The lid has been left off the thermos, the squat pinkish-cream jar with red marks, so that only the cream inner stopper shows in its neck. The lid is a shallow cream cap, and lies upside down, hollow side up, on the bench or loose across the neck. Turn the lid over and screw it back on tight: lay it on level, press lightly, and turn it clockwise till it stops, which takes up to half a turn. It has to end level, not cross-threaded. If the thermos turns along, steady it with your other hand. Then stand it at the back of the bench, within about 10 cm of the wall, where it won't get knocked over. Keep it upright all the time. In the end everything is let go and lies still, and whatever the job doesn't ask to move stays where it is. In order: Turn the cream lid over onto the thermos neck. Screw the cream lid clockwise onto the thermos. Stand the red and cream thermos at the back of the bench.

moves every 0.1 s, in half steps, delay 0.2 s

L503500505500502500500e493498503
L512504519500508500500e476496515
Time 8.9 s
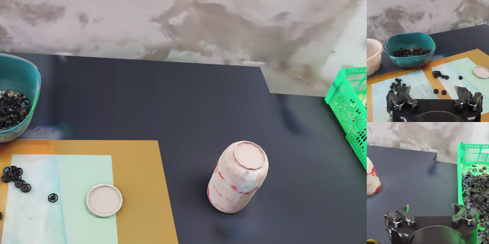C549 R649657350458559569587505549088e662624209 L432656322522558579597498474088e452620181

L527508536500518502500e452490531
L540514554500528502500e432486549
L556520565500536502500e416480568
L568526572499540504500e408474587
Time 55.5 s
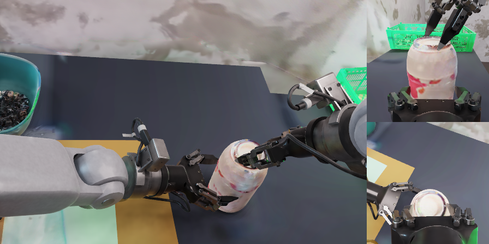C549 R563657366470586540580501560069e640531296 L563679365589535530532500405085e429603305

hold
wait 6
L467494493500500502500e484480478
L401472475501500504500e455442425
L360448458500500500500e435426374
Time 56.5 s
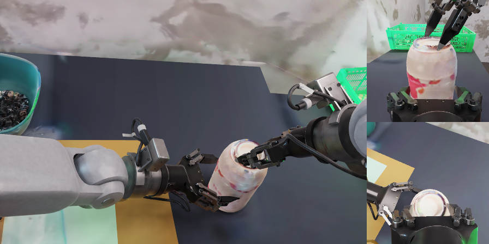C549 R563657366469586540580501560069e640531296 L562679364589535529531500405087e426600300

L388448460e449446385
L451472479e478476442
L491490492
L501498496
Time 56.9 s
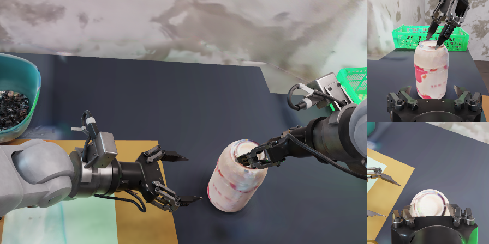C549 R563657366469586540580501560069e640531296 L541670358589535529532500405087e419592286

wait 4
R500490500
R500482500
R500474502
R497472503
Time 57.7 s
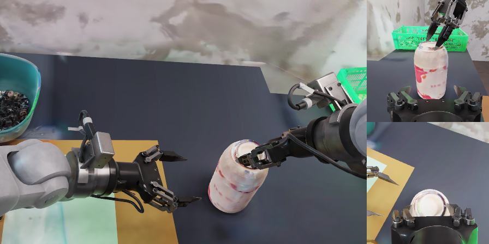C549 R564656366470587540580501560069e640530295 L541670357589535529531500405087e418591284

R497480505
R497490505
R497494503
R497494503
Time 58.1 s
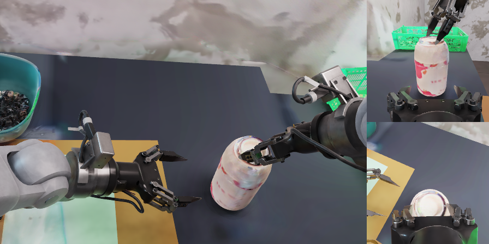C549 R564653366470587540580500560069e641530292 L541670357589535529531500405087e418591284

R497494503
R497494503
R497496503
hold
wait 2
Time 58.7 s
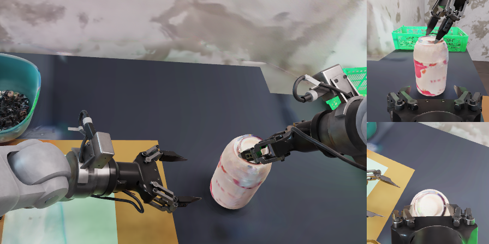C549 R564652366470586540580500560069e641530292 L541670357589535529531500405087e418591284

hold
R501500506e499500504
R499498522e494500511
R498494547e485500523
R499492569e476500536
R499490592500502500490e468502546
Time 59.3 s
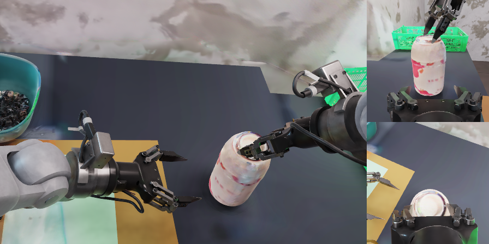C549 R563652370469587539580501560069e640530295 L541670357589535529531500405087e418591284

R499490608e462506555
R498490622502504498490e456510562
R497490630e453516568
R494492634e450522571
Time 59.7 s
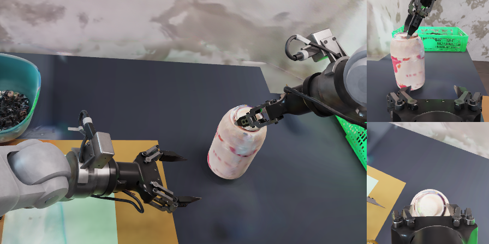C549 R563650390470587539581501559069e633531305 L541670357589535529531500405087e418591284

R495494636e447528575
R491496635e445534574
R486500630e443540574
R482502621502500498490e444546570
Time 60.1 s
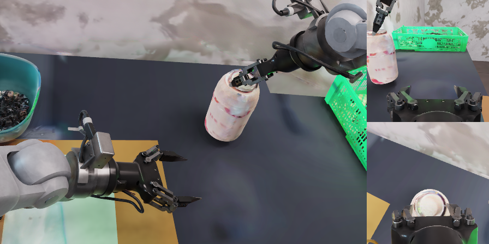C549 R561650415470587539581501559069e623537319 L541670357589535529531500405087e418591284

R480504610e447548564
R476504601502498498490e450550559
R475506589e454550551
R475506577502498500490e460548545
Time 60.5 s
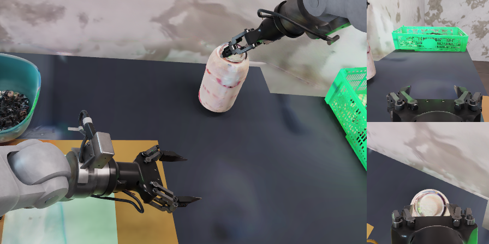C549 R557652437470587539580501560069e613546332 L541670357589535529531500405087e418591284

R477506560e466542536
R479504549502498500490e472534527
R482502535e478526518
R490500520e486514509
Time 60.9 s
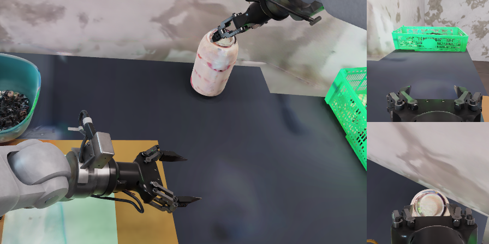C549 R552654449469587539579501561069e606554339 L541670357589535529531500405087e418591284

R496498509e495504503
hold
hold
hold
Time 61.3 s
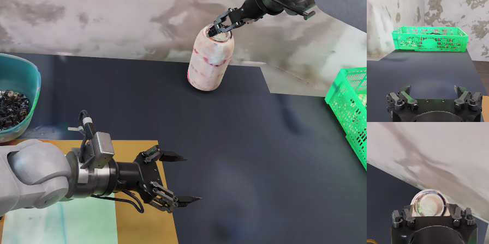C549 R551654451469587539579501561069e604557342 L541670357589535529531500405087e418591284

hold
R498504500
R498508500
R498508500
R498508500
R498510500
R498510498
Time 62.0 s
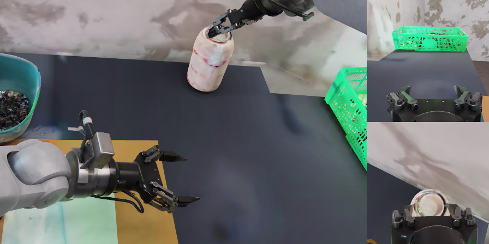C549 R551655451469587539579500561069e604557342 L541670357589535529531500405087e418591284

R498510498
R498510500
R498508500
R498508500
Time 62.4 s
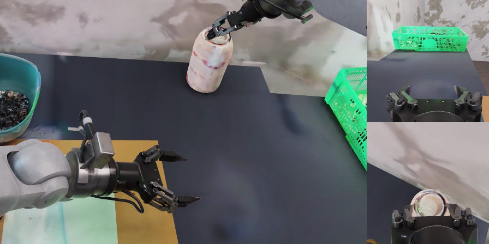C549 R551656451469587539579500561069e604558342 L541670357589535529531500405087e418591284

R498512500
R498512498
R501514496
R501518496
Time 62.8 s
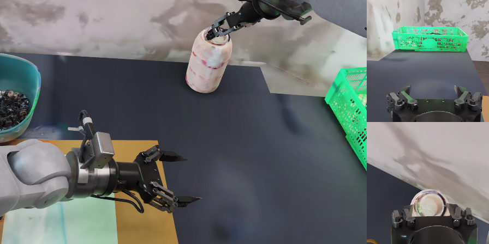C549 R551657452469586540579500561069e604558342 L541670357589535529531500405087e418591284

R501518494
R500500500500500500490
hold
hold
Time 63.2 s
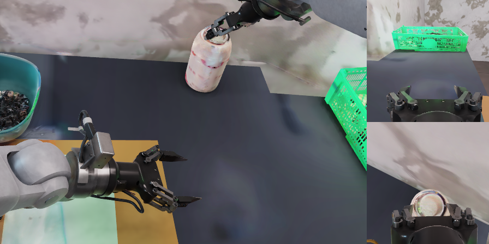C549 R550657452469586540579500561069e604558342 L541670357589535529531500405087e418591284

hold
R500502500500500500519
R500502500500500500519
R500502498500500500517
R500504498500500500506
R500504498
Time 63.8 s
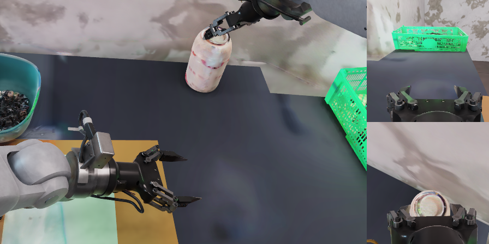C549 R550656452469586540579500561086e604558342 L541670357589535529531500405087e418591284

R500504498
hold
R506464493
R511426486
R523404476
R532416464
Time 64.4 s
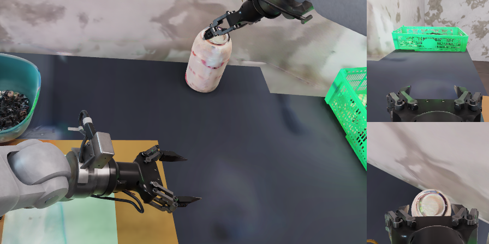C549 R551650451469586540579500561087e605555340 L541670357589535529531500405087e418591284

R524458474
R510488490e496486489
R503506495e488496497
hold
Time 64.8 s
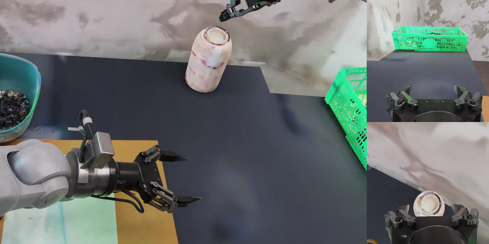C549 R555639446468586540579501561087e608547334 L541670357589535529531500405087e418591284

hold
hold
hold
hold
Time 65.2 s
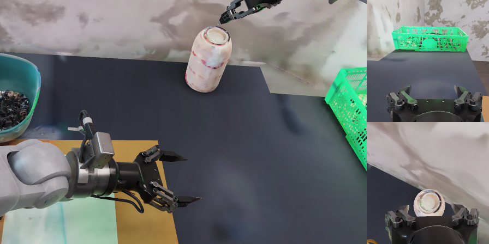C549 R555639446469586540579500561087e607547334 L541670357589535529531500405087e418591284

hold
hold
hold
hold
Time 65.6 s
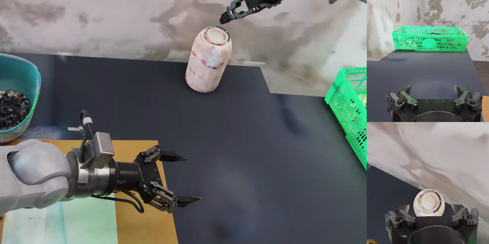C549 R555639446469586540579500561087e607547334 L541670357589535529531500405087e418591284

hold
hold
hold
hold
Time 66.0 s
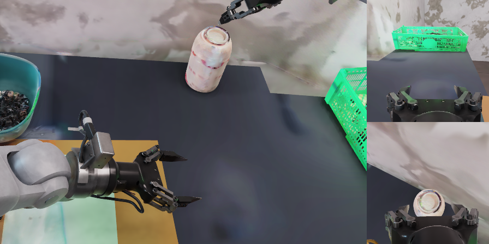C549 R555639446469586540579500561087e607547334 L541670357589535529531500405087e418591284

hold
hold
hold
hold
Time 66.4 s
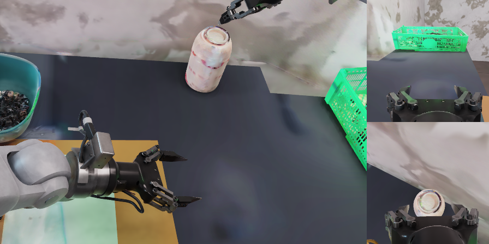C549 R555639446469586540579500561087e607547334 L541670357589535529531500405087e418591284

done
